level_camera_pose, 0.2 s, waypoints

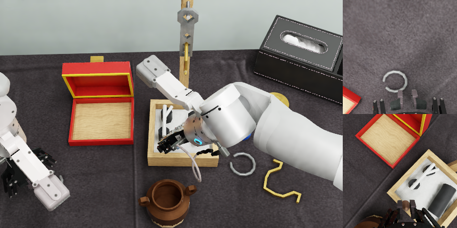R -6 745 441, -36 86 36, 72 0 70, 14. L -275 788 367, 2 100 -2, -71 0 -70, 17. Camera 838, 0 83 56, 100 0 0
R499686360464586536572500570014 L431697342502600498429500430017

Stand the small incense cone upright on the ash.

R500694366465586536572500569009
